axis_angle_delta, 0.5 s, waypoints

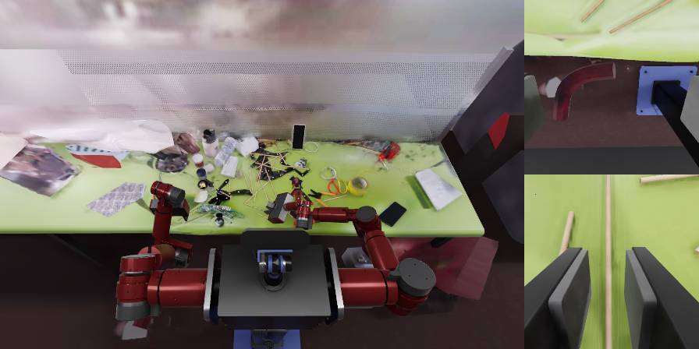R 476 -5 31, 30 57 -77, 93 -37 8, 18. L 381 431 139, 3 -2 -100, 0 -100 2, 78. Camera -191 32 1314, 57 0 -82, 0 -100 0

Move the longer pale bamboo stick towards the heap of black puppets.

right position: -2.0 -4.5 6.0; rotation: 0.88 -0.47 0.00 0.1; gripper: 7.7
